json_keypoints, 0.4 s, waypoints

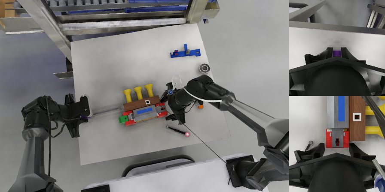R 292 -36 24, -6 37 -93, 100 6 -4, 62. L 320 291 28, 0 -26 -96, 100 6 -1, 16. Camera 161 84 750, 27 -6 -96, -19 -98 1
{"right": {"points": [298.4, -80.7, 135.1, 250.8, -38.5, 25.4, 332.7, -33.6, 22.4]}, "left": {"points": [319.2, 322.6, 143.9, 337.4, 292.1, 27.9, 301.7, 289.8, 28.4]}}

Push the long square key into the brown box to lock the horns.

{"right": {"points": [298.9, -80.5, 135.2, 279.0, -36.5, 24.5, 306.4, -34.9, 23.6]}, "left": {"points": [319.4, 322.5, 144.1, 329.6, 291.4, 28.2, 309.7, 290.2, 28.5]}}
